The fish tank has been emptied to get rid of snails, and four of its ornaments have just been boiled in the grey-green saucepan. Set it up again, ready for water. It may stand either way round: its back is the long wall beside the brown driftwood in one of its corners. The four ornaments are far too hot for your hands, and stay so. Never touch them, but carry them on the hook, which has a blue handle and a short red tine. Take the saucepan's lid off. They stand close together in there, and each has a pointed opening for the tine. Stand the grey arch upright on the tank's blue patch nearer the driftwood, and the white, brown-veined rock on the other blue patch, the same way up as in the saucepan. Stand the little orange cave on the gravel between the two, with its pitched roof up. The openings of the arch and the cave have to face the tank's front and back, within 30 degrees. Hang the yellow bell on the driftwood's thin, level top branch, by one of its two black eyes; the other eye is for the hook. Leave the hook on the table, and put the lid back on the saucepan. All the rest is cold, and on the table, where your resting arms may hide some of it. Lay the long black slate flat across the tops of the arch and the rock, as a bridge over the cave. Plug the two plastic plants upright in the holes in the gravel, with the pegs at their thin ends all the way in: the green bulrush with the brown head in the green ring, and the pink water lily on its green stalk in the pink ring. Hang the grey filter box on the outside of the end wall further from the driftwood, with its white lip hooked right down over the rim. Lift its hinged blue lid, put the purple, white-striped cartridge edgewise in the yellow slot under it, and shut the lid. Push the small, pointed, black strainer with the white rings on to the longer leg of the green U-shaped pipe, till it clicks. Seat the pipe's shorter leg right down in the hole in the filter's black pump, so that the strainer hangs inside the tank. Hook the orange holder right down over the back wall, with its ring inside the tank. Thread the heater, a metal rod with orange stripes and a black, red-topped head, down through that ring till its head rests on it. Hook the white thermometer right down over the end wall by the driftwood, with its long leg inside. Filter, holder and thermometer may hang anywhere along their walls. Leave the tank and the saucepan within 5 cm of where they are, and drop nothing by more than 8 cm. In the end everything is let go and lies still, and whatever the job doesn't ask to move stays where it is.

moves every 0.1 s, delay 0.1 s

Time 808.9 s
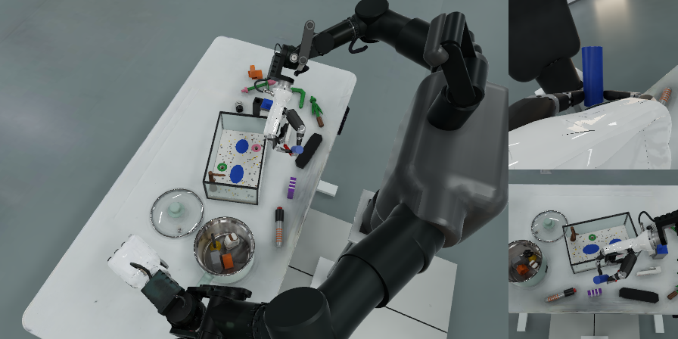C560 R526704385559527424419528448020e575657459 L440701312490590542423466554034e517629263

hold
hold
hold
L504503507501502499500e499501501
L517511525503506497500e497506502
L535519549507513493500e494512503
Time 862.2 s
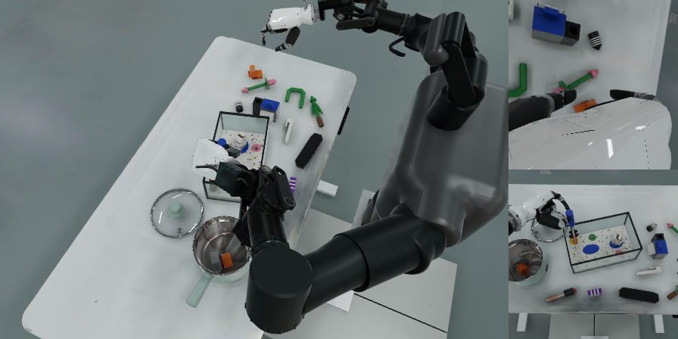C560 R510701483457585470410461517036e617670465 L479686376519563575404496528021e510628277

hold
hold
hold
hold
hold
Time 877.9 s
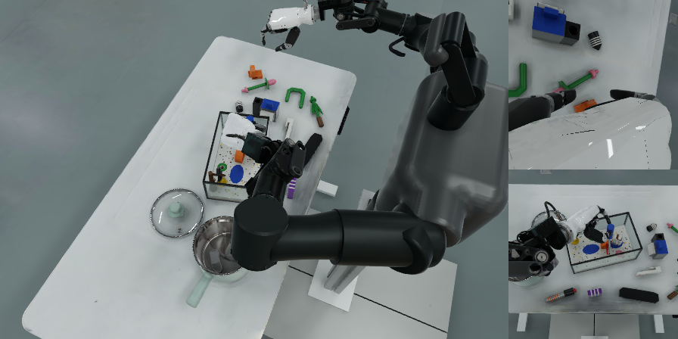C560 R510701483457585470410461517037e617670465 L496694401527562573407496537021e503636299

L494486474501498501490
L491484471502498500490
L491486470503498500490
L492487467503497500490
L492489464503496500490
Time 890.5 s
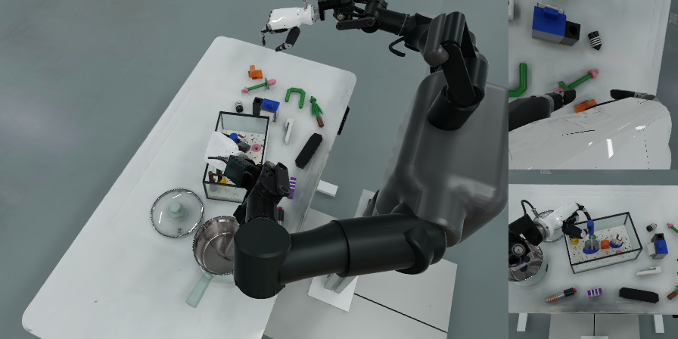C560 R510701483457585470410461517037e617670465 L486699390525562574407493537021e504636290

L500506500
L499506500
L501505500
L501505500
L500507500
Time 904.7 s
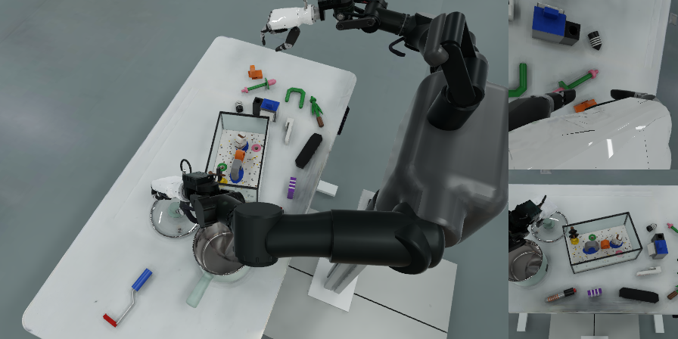C560 R510701483457585470410461517037e617670465 L442737358478597486445500584042e502649305

L499508499
L500509498
L500508499
L500508498
L500509499
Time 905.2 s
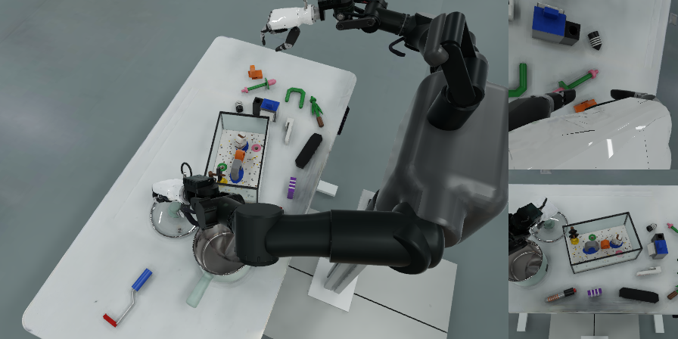C560 R510701483457585470410461517037e617670465 L442740358478597486445500584042e503652306

L500507498
L500504499500500500460
L500501499500500500460
L500501499500500500476
L500500499500500500476
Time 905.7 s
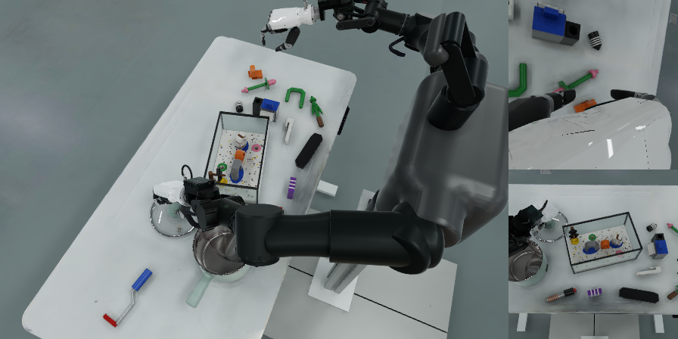C560 R510701483457585470410461517037e617670465 L441742358478597486445500584030e503653307

L500500499499500500476
hold
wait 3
L500477498
L501454497500502500490
L498438494501503502490
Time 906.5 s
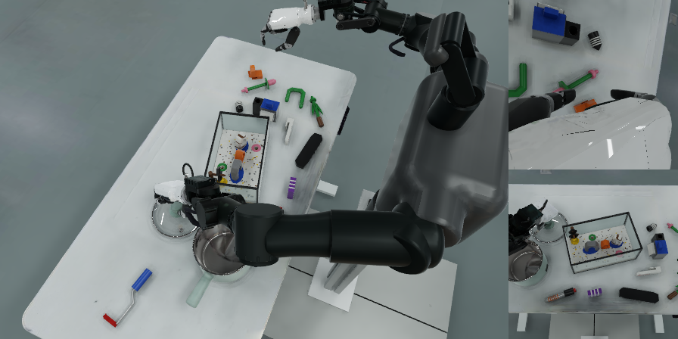C560 R510701483457585470410461517037e617670465 L443738357480597485446502584031e503649305

L501439490501503501490
L510444483501504501490
L517448478501505502490
L521463476501505502490
L522474479501505501490
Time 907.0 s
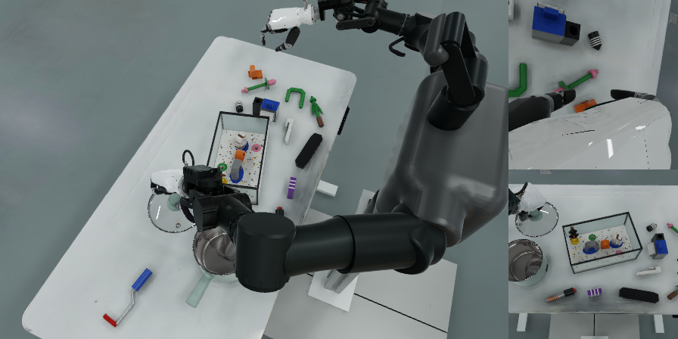C560 R510701483457585470410461517037e617670465 L449712349478596486453502588031e505628290

L524481480501504501490
L514487488
L515492487501502501490
L523495484500504500490
L528495480501505500490
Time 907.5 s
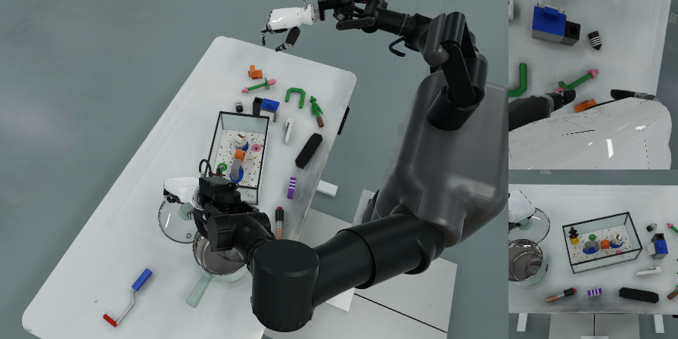C560 R510701483457585470410461517037e617670465 L460707340476596487459502591031e512622277

L517495488501503501490e514501478
L517499488502502501490
L522502487501502501490
L523505485501502500490
L518502489
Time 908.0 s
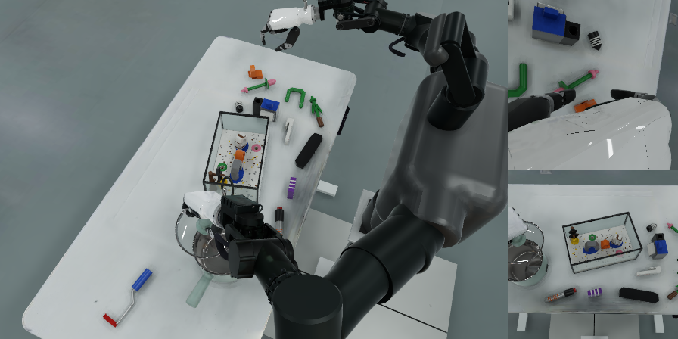C560 R510701483457585470410461517037e617670465 L472707332475596489465502594031e519622265

L510500494
L507502496
L506504496
L508505496
L506504497
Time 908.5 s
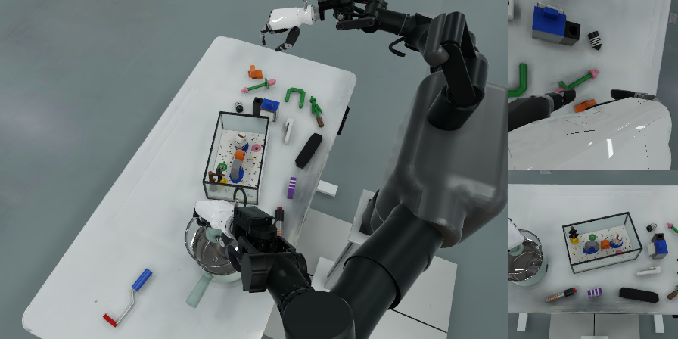C560 R510701483457585470410461517037e617670465 L477709328475596490466501594031e522623261

L505503498
L505503498
L505503498
L505503498
L503502499
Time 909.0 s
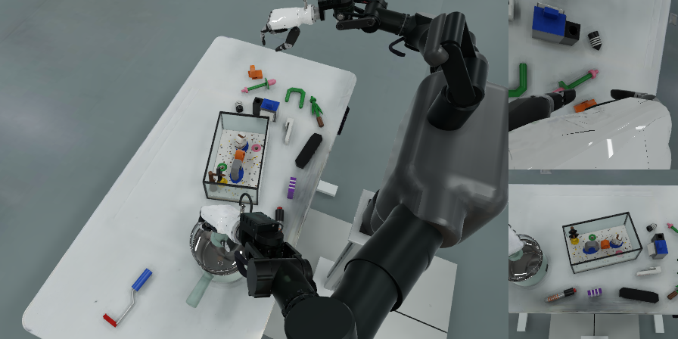C560 R510701483457585470410461517037e617670465 L480712326475596490466501594031e523624259

hold
hold
L499498501
L499498501
hold
hold
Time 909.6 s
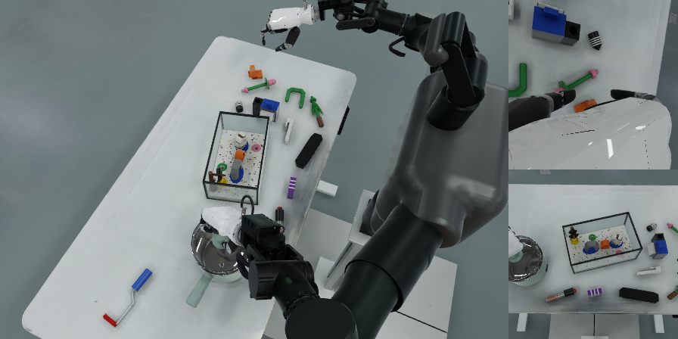C560 R510701483457585470410461517037e617670465 L480712325475596490466501594031e523625259

hold
L500502501
L500506501502500502490
L501509500
L502511498
L501507499
L500506498
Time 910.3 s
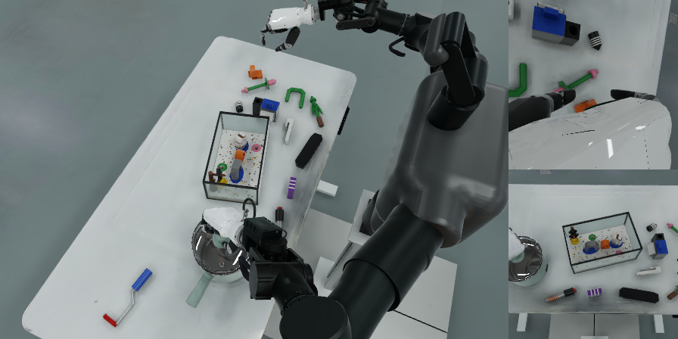C560 R510701483457585470410461517037e617670465 L480715326473596492466498594031e522626260

L500507499
L500506498
L501507499
L500508499
L500507498
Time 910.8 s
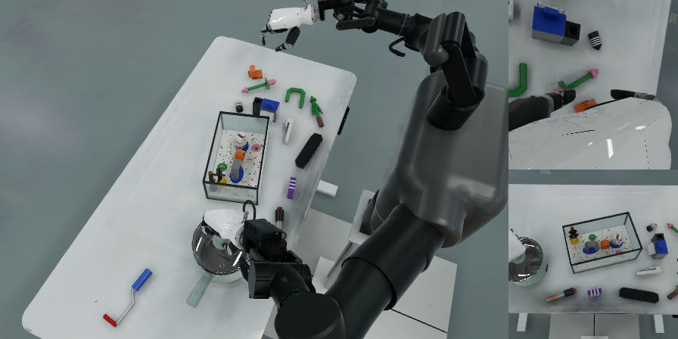C560 R510701483457585470410461517037e617670465 L480717326473596492466498594031e521626261

L500504498
L501502498
L501502498
L501502498
L501502498
L501502498
L501502499
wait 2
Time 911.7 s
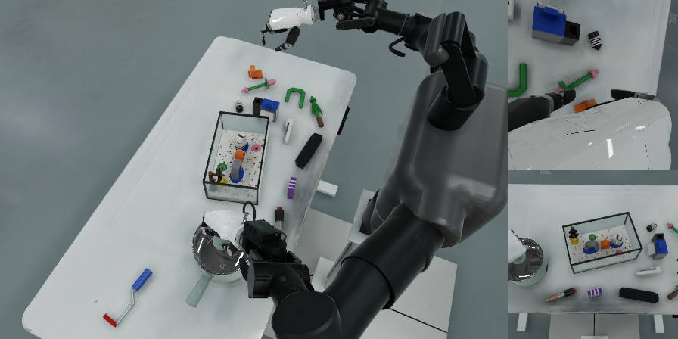C560 R510701483457585470410461517037e617670465 L480718326473596492466498594031e520627262

L501501499500500500524
L500501499500500500524
L500501499500500500519
L499498501501500500505
L499498501
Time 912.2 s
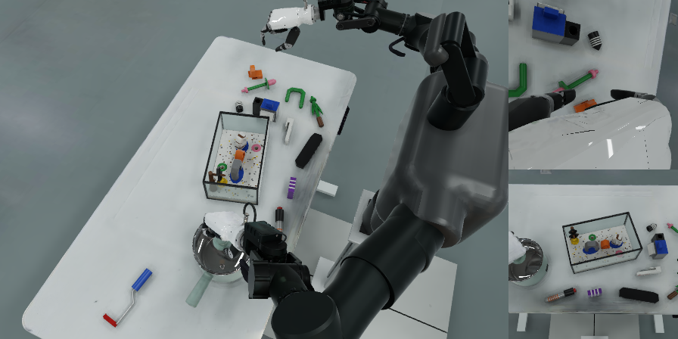C560 R510701483457585470410461517037e617670465 L481719325473596492466499594041e520627262

L498499501
L498499501
L500487501
L500474501
L498467501
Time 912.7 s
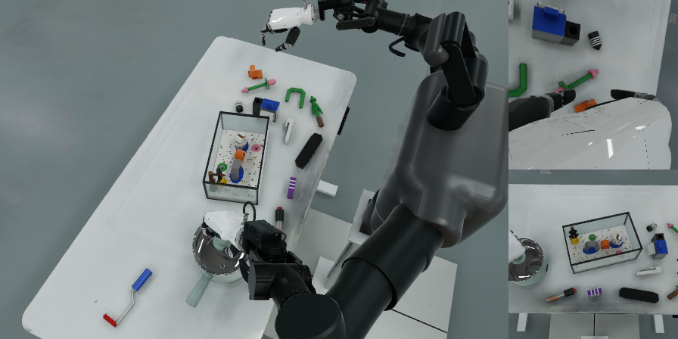C560 R510701483457585470410461517037e617670465 L481716325474596492466499594041e522626260

L498467501
L498479501
L498491501
hold
hold
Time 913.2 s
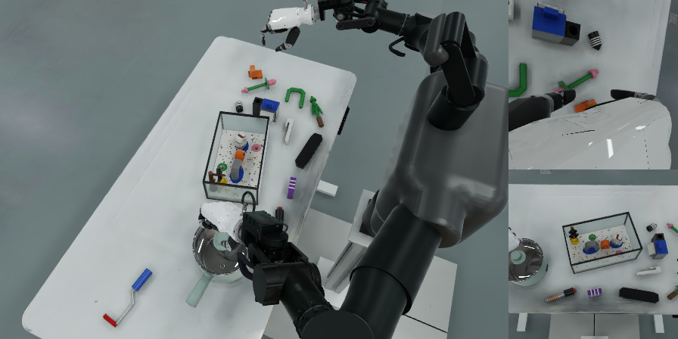C560 R510701483457585470410461517037e617670465 L480706326473596492466498594041e528624255

hold
L488496495507496499500
L476492490513492498500
L467492484514490497500
L466494484514491497500
L476496488509494498500
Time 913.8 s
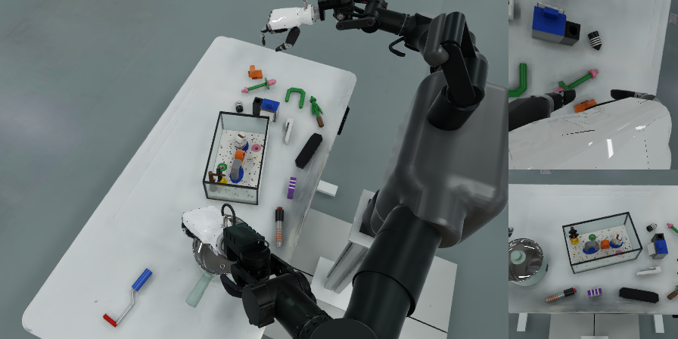C560 R510701483457585470410461517037e617670465 L471703323477597507456483588041e530625253

L477498488509493497500
L470497489512492496500
L477499490508494497500
L478500491508493496500
L474499490511492494500
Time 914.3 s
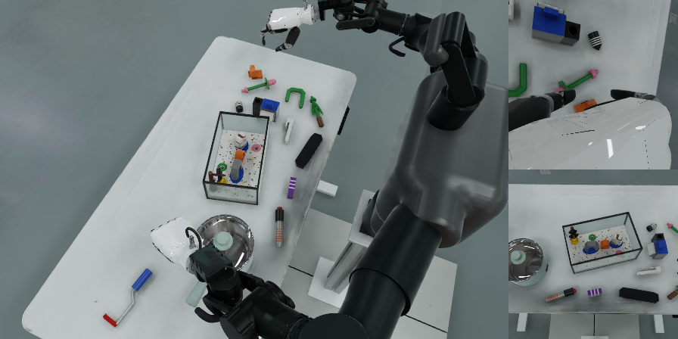C560 R510701483457585470410461517037e617670465 L458701318482596522444472578041e527626255

L480500492507494496500
L484502494505494497500
L483501495507494496500
L483502494506494496500
L489502496504496497500
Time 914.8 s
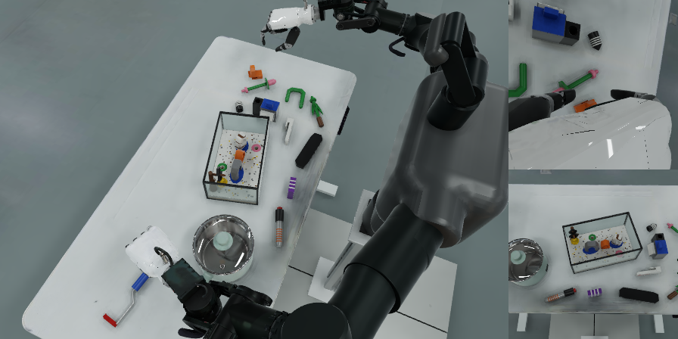C560 R510701483457585470410461517038e617670465 L447700314486593534432466565041e522628258

L492502497503497497500
L492502497503496497500
L492503498503496498500
L493503498503497498500
L494502498503498498500
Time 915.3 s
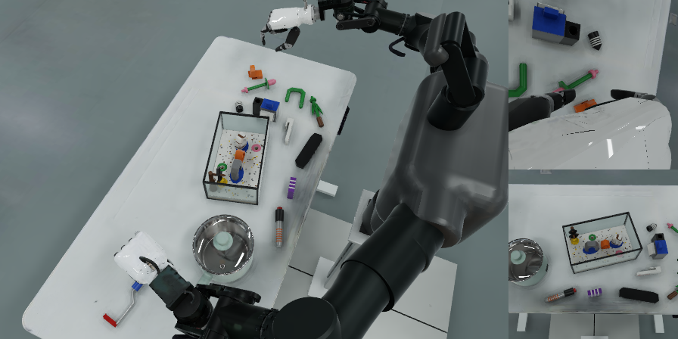C560 R510701483457585470410461517038e617670465 L443701313488591539426466558041e520629260

L494502498502497498500
L494502498502497498500
L497502499
hold
hold
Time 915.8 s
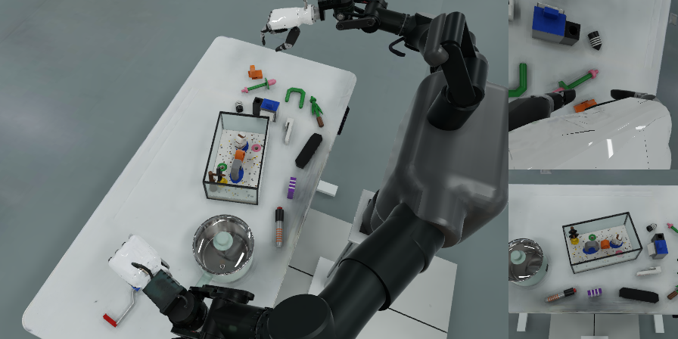C560 R510701483457585470410461517038e617671465 L440701312489590542423466554041e519630261

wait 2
R501505494499501498500e501503498
R505517480495502495500e503512494
R511532461491502491500e506523487
R520542447489503488500e509532480
R527542442489504487500e513536474
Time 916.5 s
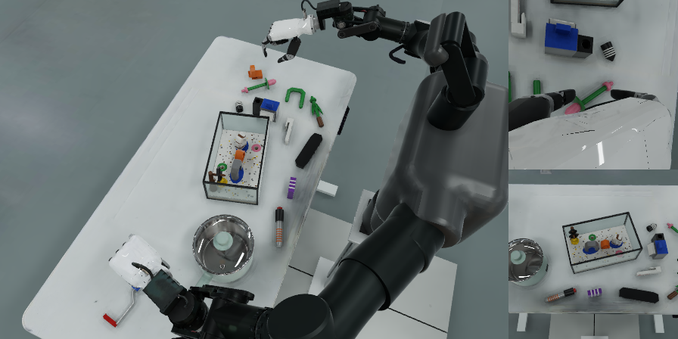C560 R512709473464587466407471524038e618676461 L440701312489590542423466554042e519630261

R533538445490504486500e516535470
R535529454493504488500e516530470
R530519466495504491500e515523473
R521512479497503494500e510514482
R509505490e504506492
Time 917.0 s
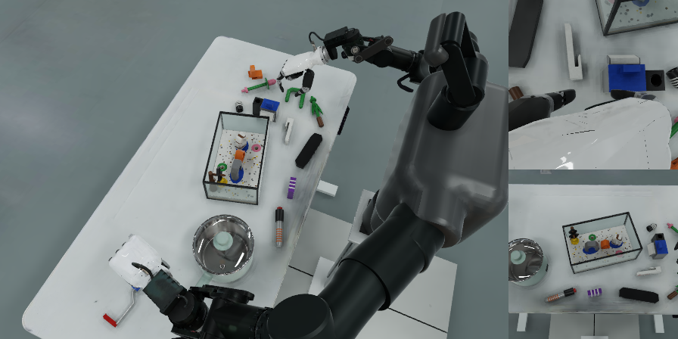C560 R527722452478588458406492533038e624690449 L440701312489590542423466554042e519630261

R502502497
hold
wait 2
R505509492500500499500e504504494
R516529473500502496500e514511479
R529545449499505495500e526518460
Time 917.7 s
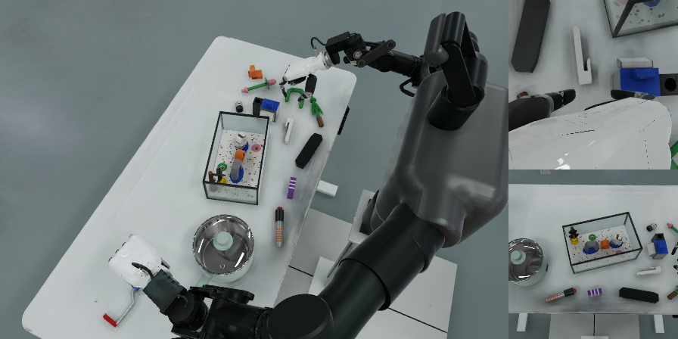C560 R529726448480588458406495534038e627692444 L440701312489590542423466554042e519631261

R537542432497508496500e535518444
R537526430494511498500e536512438
R528507443493512501500e530504444
R517499465494510501500e520500461
R508498486497505500500e509499482
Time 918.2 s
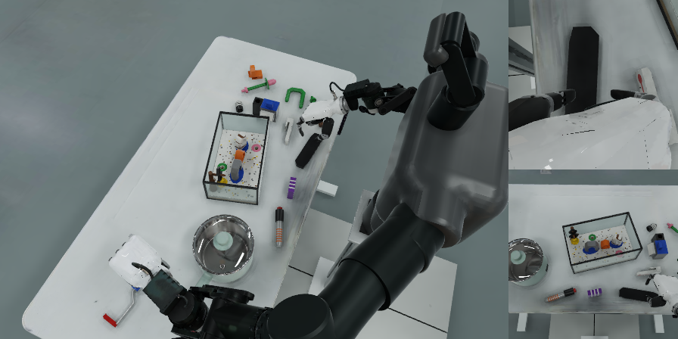C560 R543739420476587458412500548038e639698421 L440701312489590542423466554042e519631261

R502499496
hold
hold
hold
hold
R500504500500500501517
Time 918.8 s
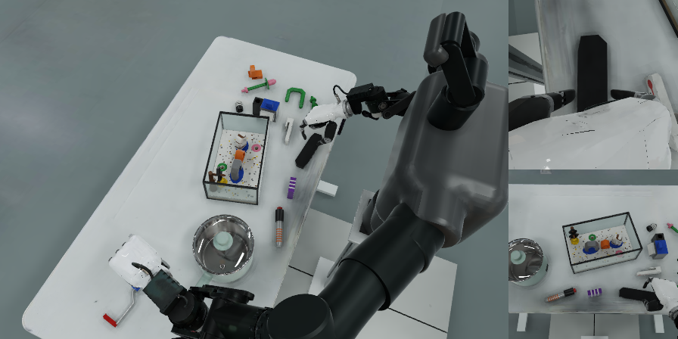C560 R544739417475587457414500550038e641698417 L440701312489590542423466554042e519631261

R499507499500500501517
R501510499500500499509
R500509499
R500507499e499499508
R499506499e499499509
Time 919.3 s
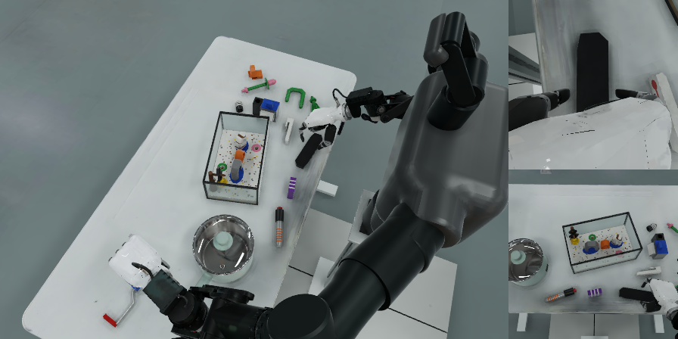C560 R544742417475586457414500551049e641698417 L440701312489590542423466554042e519631261

R499505503
R499504501
R499504500
R499504500
R499504500
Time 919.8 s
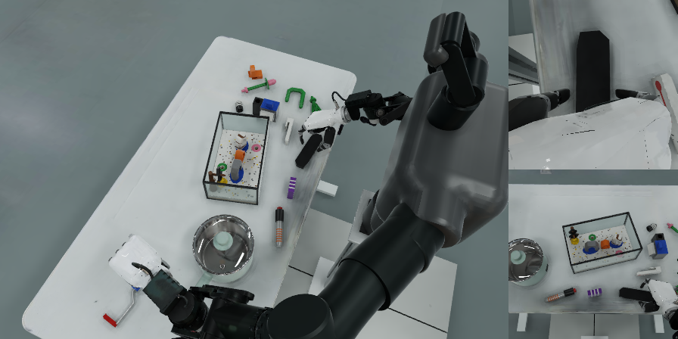C560 R544745416475587457414500551049e641697419 L440701312489590542423466554042e519631261

R499504500
R499503500
R499503500
R499503500e498499507
R499502500e498499508
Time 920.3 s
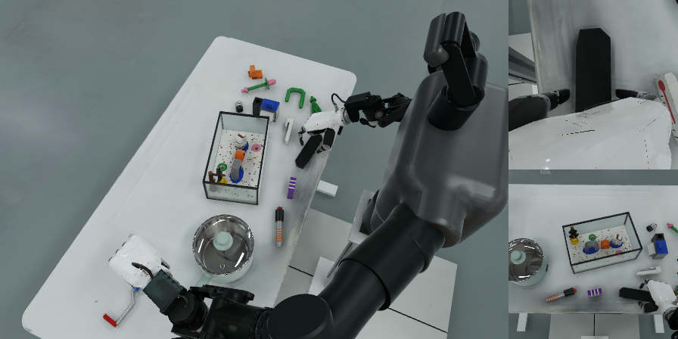C560 R544747416475586456414500551049e641697419 L440701312489590542423466554042e519631261

R499502503
R499502501
R499502500
R499502500
R499503500
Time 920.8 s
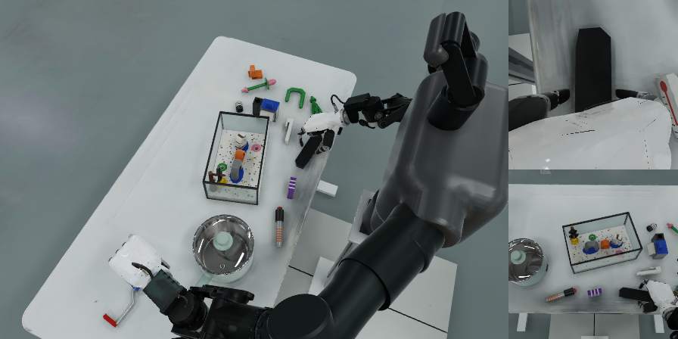C560 R544748416475587457414500551049e641697421 L440701312489590542423466554042e519631261

R499503500
R499502500
R498501500500500500460
R498502500500500500460
R499501500500500500468
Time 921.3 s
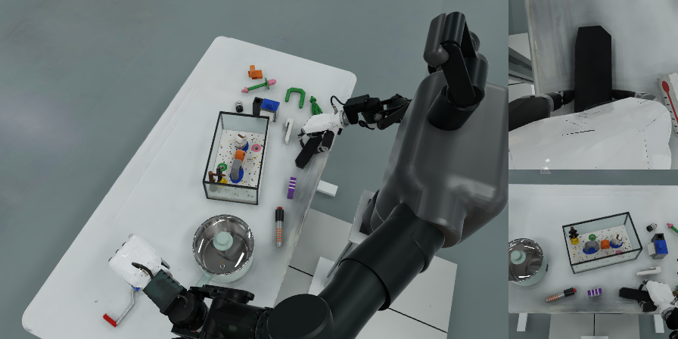C560 R544749416475587457414500551039e640697421 L440701312489590542423466554042e519631261

R500501500500500500467
R500501500500500500467
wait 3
R498500500500499500490e499500504
R493495498499497502490e495500511
R487489496499494504490e491499521
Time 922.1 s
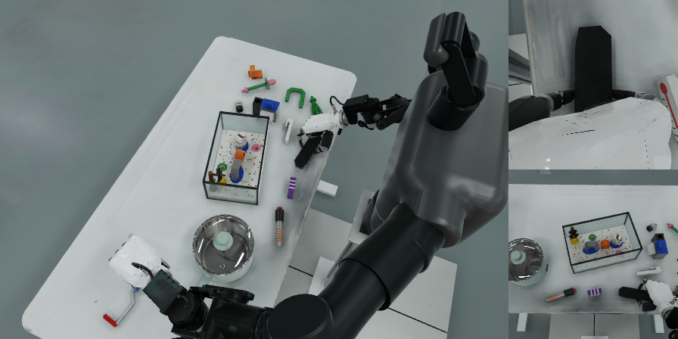C560 R543748415475586456413500550039e639697422 L440701312489590542423466554042e519631261

R481481496499491505490e485497530
R477475497499490506490e479494538
R477472498499488506490e475490544
R478470501500488505490e472483547
R480468503501488504490e469476549
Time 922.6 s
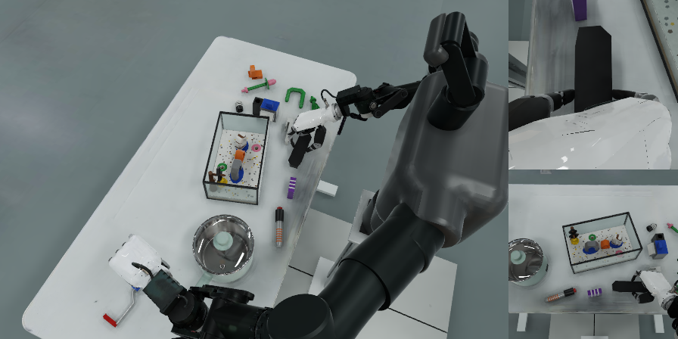C560 R534739411477581447406497535039e631694438 L440701312489590542423466554042e519631261

R483468509503489503490e469469548
R487468514504491501490e471462545
R490468519505493500490e474457540
R491468524505495500490e479453534
R493469527505498499490e484452528
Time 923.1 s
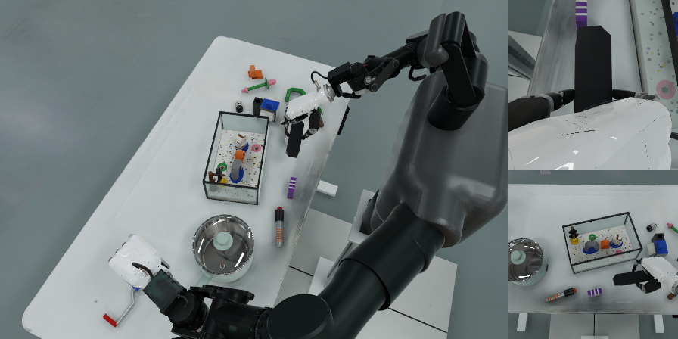C560 R530726414487582444402498519039e619678460 L440701312489590542423466554042e519631261

R495469527505501498490e489453522
R496470527505503499490e494456516
R497472525504503500490e498461511
R499476521503504499490e501468507
R499481516503503500490e502477504
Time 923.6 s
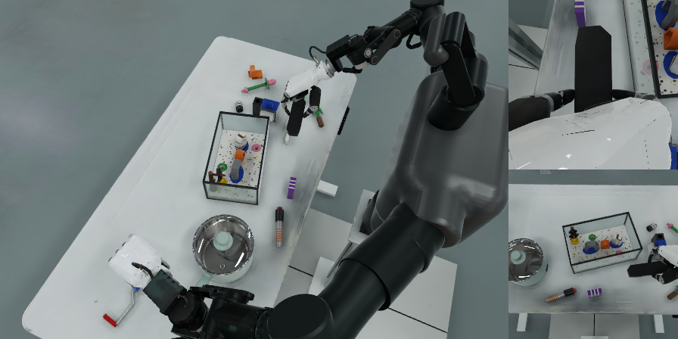C560 R530714425491585448402503522039e615658469 L440701312489590542423466554042e519631261

R498488510502502501490e502486502
R499494504e501493501
R499497501
R500498500
hold
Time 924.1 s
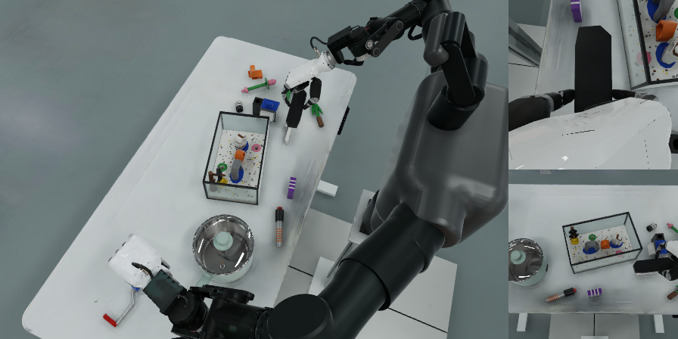C560 R530710429489586450403502524039e615653470 L440701312489590542423466554042e519631261

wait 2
R497498499e498502500
R490498498501498502490e494507499
R479498496502496504490e487515498
R470497493502495506490e481523496
R463496490501494507490e476529492
R459497487501495507490e471534488
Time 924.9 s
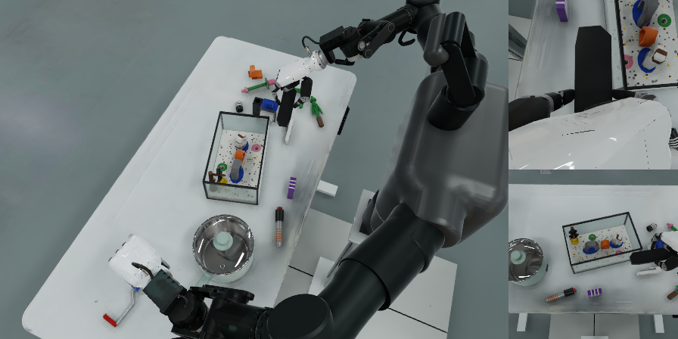C560 R520708428486587453402495519039e609659469 L440701312489590542423466554042e519631261

R457499485501496506490e467537483
R457500481500496504490e464537477
R458503478499497503490e464536471
R462506475499497501490e464535466
R468511472498498498490e466532462
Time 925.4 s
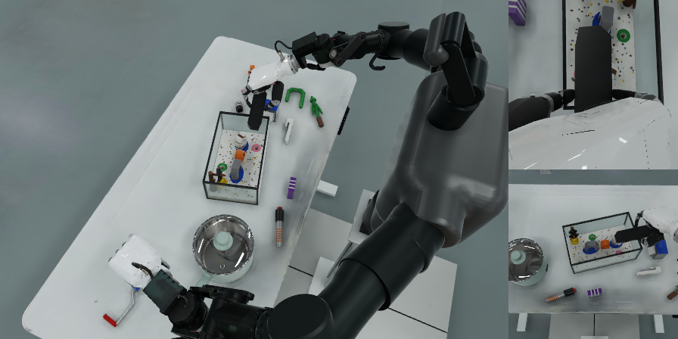C560 R498708424481588456402486514039e593676459 L440701312489590542423466554042e519631261

R474515468497498496490e468527459
R480517466496498494490e472523458
R486518465496498492490e476518459
R492518465496497492490e480513462
R496515467497497493490e485510468
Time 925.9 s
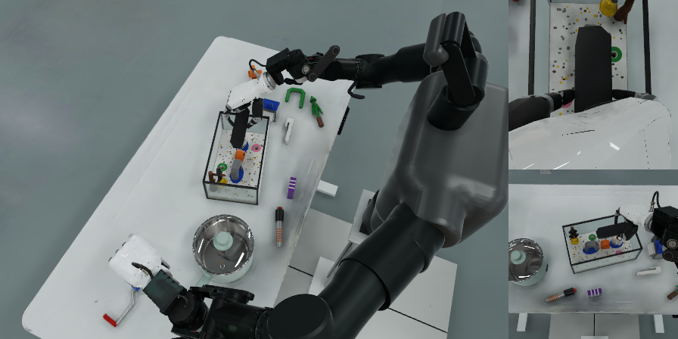C560 R487716412490588453401495513039e579687441 L440701312489590542423466554042e519631261

R500512473498497494490e490506476
R500506483498498496490e494503485
R500502492e498502493
R500500497
hold
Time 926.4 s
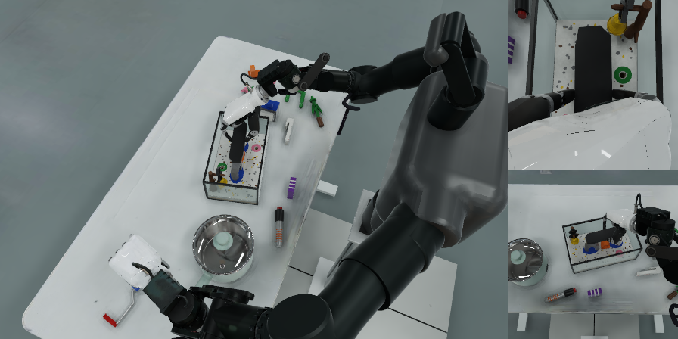C560 R486720404498586450401503510039e575690432 L440701312489590542423466554042e519631261

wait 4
R500504500
R500507500500500499490
R500509500500500498490
R499508500500500498490e497491512
R499506499499500498490e496489514
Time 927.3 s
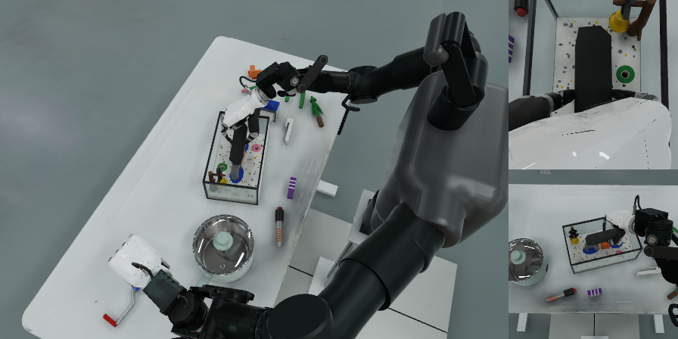C560 R487723402500586449401505509039e574690432 L440701312489590542423466554042e519631261

R497502509
R498504505
R499504501500500499490
R499504501e496491509
R499503500e496490510
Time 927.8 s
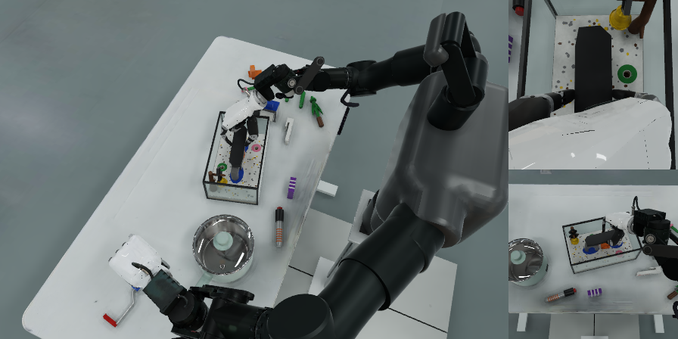C560 R486726402502586448401508509039e573687436 L440701312489590542423466554042e519631261

R497501507501501500490
R499502504
R500502501
R500503501
R500503501e498493507
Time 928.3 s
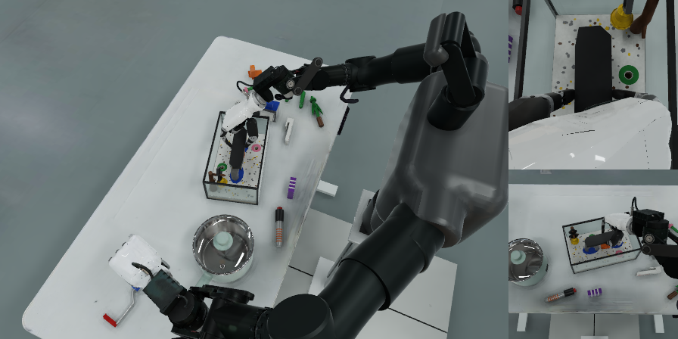C560 R486727403502586449401508509039e573685438 L440701312489590542423466554042e519631261

R500503502e498493507
R497500506
R498502503
R499502501
R500502501
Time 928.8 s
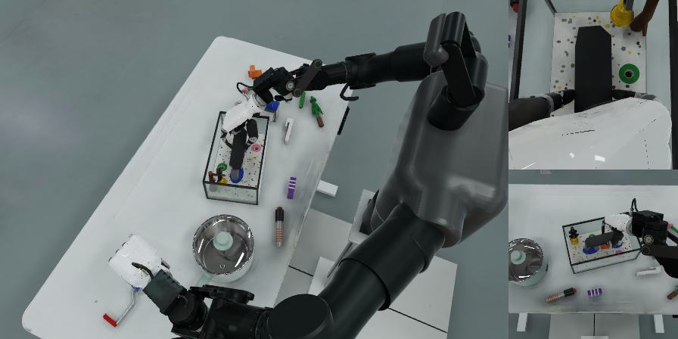C560 R486728403502586449401508509039e572683440 L440701312489590542423466554042e519631261

R500503500
R500503501e498495504
R500504501e498495504
R499501504
R500501502
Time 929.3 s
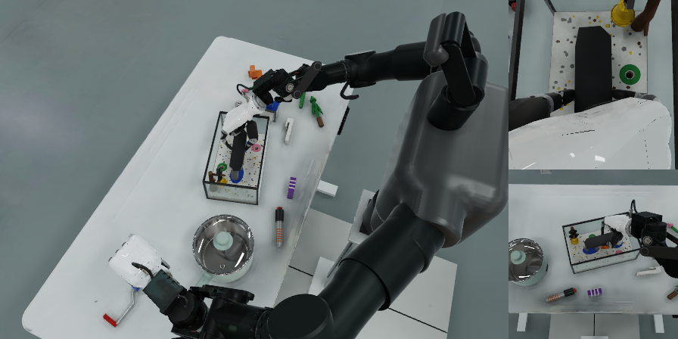C560 R486729403502586448401508509039e572682440 L440701312489590542423466554043e519631261

R500501502
R500501502
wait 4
R500500501500501499525
R500500501500500499525
R500500500500500500520
R500499499500500500506
hold
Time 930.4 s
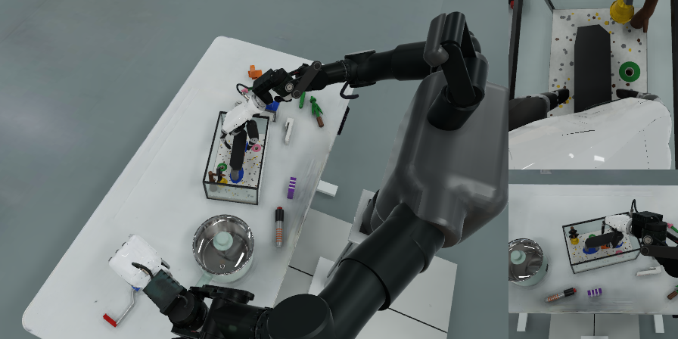C560 R486730404503586449401508509051e572682441 L440701312489590542423466554043e519631261

hold
hold
R500494499
R500488499
R499484499
R499484500
